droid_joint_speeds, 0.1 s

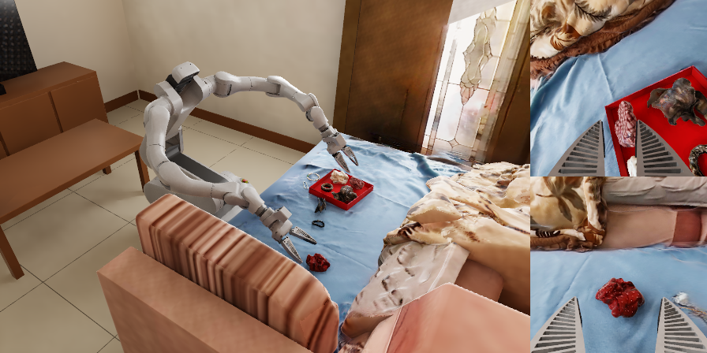R joints -1 -41 -66 -79 77 -14 -33, 810 -216 70, 88 2 -48, 2 -100 0, 116. L joints -23 60 73 -90 -60 59 4, 744 374 144, 66 9 -75, -39 -81 -43, 48. Camera 1319 -1300 1257, -46 69 -56, 83 55 0

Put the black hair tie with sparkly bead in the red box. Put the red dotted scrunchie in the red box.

[0.00, 0.00, 0.00, 0.00, 0.00, 0.00, 0.00, 0.03, 0.02, -0.02, -0.01, -0.01, -0.03, 0.00, 0.02, 0.58]
